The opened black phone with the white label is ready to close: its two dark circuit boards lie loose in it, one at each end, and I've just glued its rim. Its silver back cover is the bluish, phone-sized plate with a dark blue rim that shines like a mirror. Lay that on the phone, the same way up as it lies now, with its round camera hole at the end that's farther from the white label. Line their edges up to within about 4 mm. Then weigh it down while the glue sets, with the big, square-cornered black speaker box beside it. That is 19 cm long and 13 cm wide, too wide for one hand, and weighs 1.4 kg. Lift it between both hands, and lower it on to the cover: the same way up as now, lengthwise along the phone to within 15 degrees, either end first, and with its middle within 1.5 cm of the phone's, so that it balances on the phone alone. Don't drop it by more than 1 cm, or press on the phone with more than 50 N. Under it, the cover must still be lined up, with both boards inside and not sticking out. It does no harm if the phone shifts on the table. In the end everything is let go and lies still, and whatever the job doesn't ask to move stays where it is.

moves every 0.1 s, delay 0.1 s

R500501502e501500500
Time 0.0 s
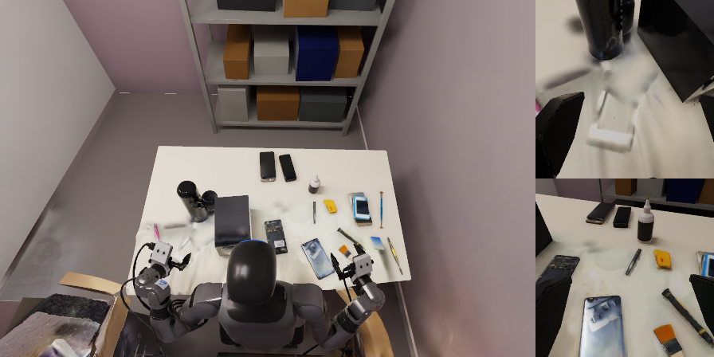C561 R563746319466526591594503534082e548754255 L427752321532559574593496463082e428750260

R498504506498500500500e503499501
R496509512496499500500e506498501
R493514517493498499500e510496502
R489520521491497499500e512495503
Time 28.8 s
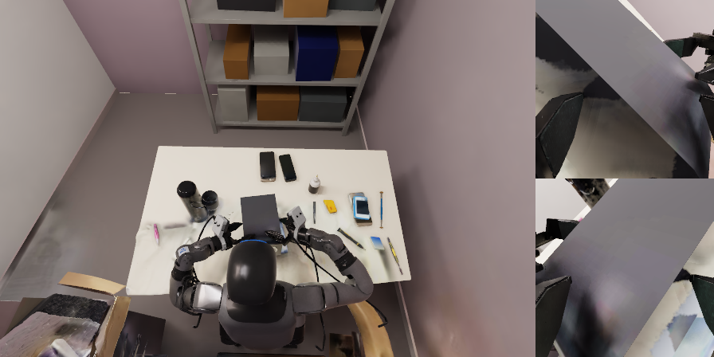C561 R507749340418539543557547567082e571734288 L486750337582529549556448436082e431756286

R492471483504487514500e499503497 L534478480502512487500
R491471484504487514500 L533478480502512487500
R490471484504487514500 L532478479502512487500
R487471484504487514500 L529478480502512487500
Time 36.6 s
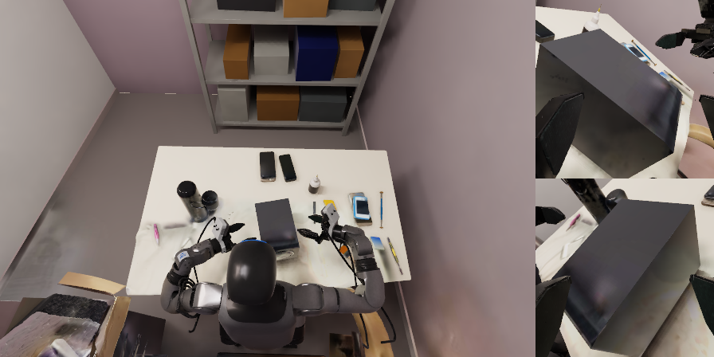C561 R532745340416537541554545571082e575727279 L487744334587519546549451428082e426752282

R501497501 L501502500
R501498500 L501502500
hold
hold
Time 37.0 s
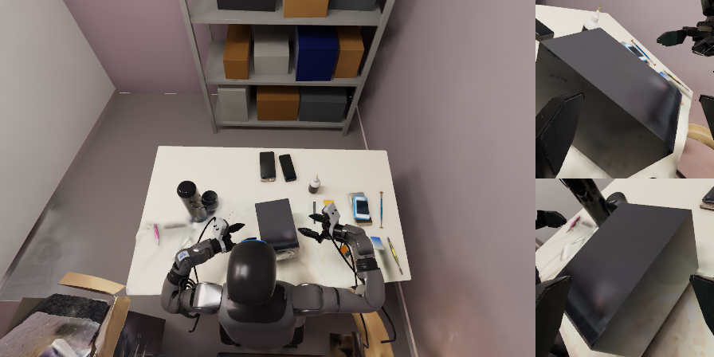C561 R532744341416536541554544571082e575726280 L487744334587519546549450429082e426752282

hold
hold
hold
hold
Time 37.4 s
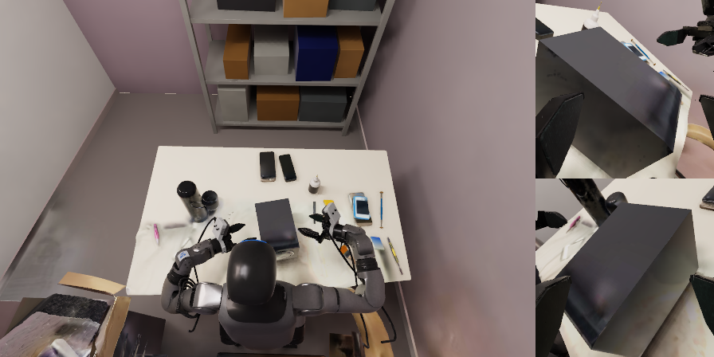C561 R532744341416536541554545571082e575726280 L487745334587519546549449429082e426752282

hold
hold
hold
hold
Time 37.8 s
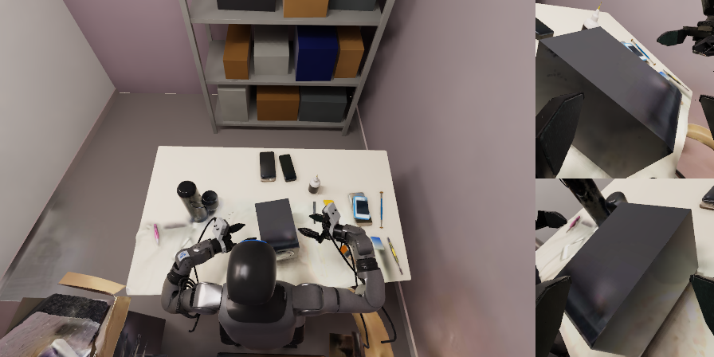C561 R532744341416536541554545571082e575726280 L487745334587519546549449429082e426752282

hold
hold
hold
hold
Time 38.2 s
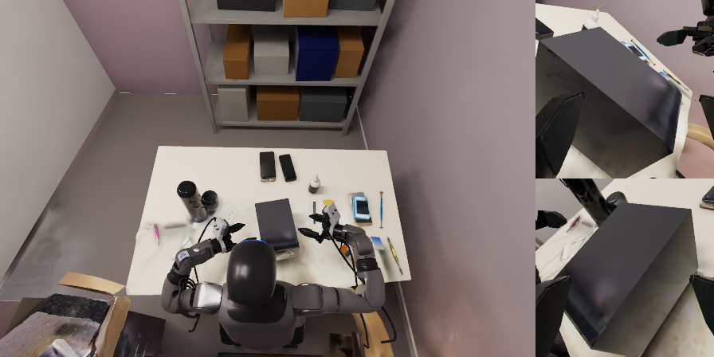C561 R532744341416536541554545571082e575726280 L487745334587519546548449429082e426752282

done
